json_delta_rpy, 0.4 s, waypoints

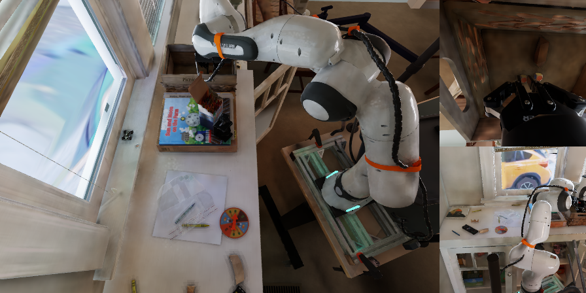R 349 -655 30, 4 -8 -100, 94 -34 6, 24. Camera 555 57 744, -15 -42 -89, -94 33 0

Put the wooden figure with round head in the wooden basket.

{"arm": {"position": {"x": -0.3, "y": 4.0, "z": 15.5}, "rotation": {"roll": 0.0, "pitch": 0.1, "yaw": -0.5}, "grip": 0.30}}
